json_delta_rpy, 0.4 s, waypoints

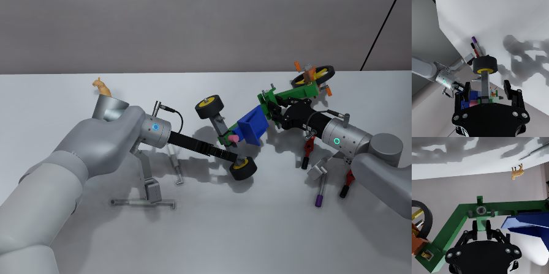R 639 -71 139, 63 72 -30, -69 69 21, 16. L 525 49 123, -7 -86 -51, 49 42 -76, 64. Camera 110 81 1052, 44 0 -90, 1 -100 0

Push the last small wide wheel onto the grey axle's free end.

{"right": {"position": {"x": -35.2, "y": -34.4, "z": 10.0}, "rotation": {"roll": -11.5, "pitch": 2.2, "yaw": 12.2}, "grip": 0.00}, "left": {"position": {"x": -49.3, "y": 56.8, "z": -11.5}, "rotation": {"roll": 0.2, "pitch": 0.2, "yaw": -0.2}, "grip": 0.89}}
